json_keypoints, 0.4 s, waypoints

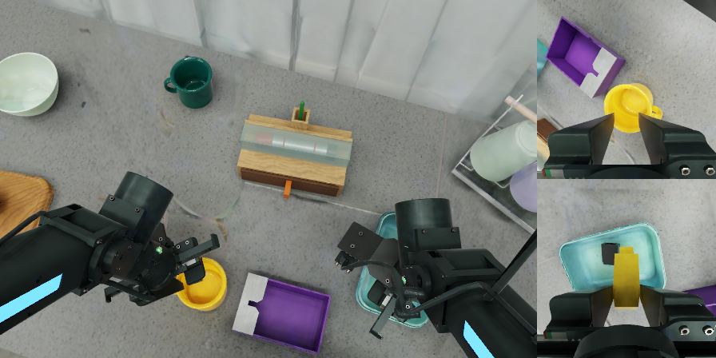R 379 -156 101, 20 0 -98, -91 37 -19, 32. L 300 140 108, 5 -33 -94, -53 79 -31, 31. Camera 210 0 780, 38 9 -92, 24 -97 0
{"right": {"points": [354.4, -155.9, 218.2, 402.6, -165.8, 105.7, 355.4, -146.3, 95.8]}, "left": {"points": [293.4, 180.2, 221.0, 286.4, 160.4, 100.1, 313.4, 120.4, 115.8]}}

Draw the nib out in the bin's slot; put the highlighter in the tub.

{"right": {"points": [355.0, -158.1, 196.3, 388.7, -164.4, 80.9, 370.6, -156.8, 76.9]}, "left": {"points": [290.5, 181.8, 225.5, 288.4, 161.8, 104.3, 314.6, 120.4, 121.9]}}
